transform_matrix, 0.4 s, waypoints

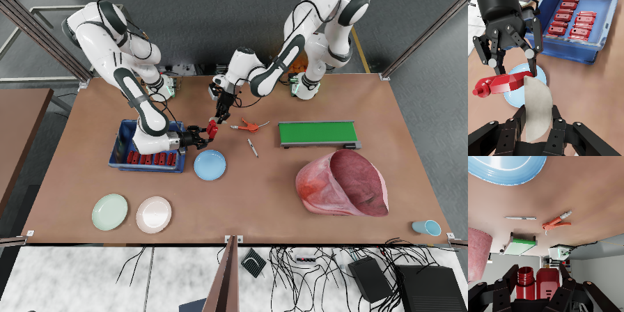R 447 -123 232, -41 77 -49, -88 -48 -1, 64. L 369 -72 260, 35 -41 -84, -92 -34 -22, 40. Camera 869 24 1056, -34 -1 -94, 0 100 -2
right matrix: 0.243 -0.879 -0.409 0.447 -0.423 -0.476 0.771 -0.123 -0.873 -0.014 -0.488 0.232; gripper: 0.064
left matrix: 0.194 -0.915 0.353 0.369 -0.849 -0.337 -0.407 -0.072 0.492 -0.221 -0.842 0.260; gripper: 0.040

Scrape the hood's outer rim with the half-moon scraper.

right matrix: 0.248 -0.879 -0.408 0.448 -0.417 -0.477 0.774 -0.123 -0.874 -0.021 -0.485 0.233; gripper: 0.024
left matrix: 0.199 -0.910 0.362 0.369 -0.847 -0.346 -0.404 -0.060 0.493 -0.227 -0.840 0.281; gripper: 0.000
